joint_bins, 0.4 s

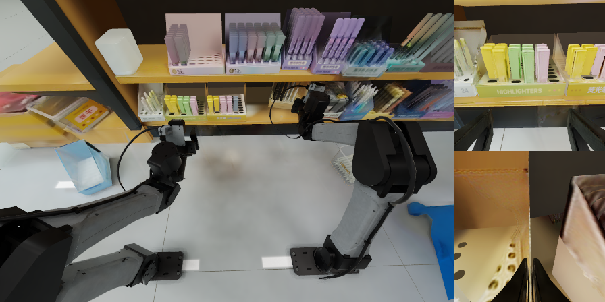R joints -1 123 76 38 18 2, 604 -341 49, 93 -33 -14, -34 -94 1, 7. L joints -22 84 28 52 -22 -1, 402 182 72, 100 1 -8, 0 -100 -1, 70. Camera 51 35 468, 55 -2 -84, -3 -100 0

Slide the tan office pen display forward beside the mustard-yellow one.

135 119 115 133 126 128 0 128 128 128 128 128 128 183
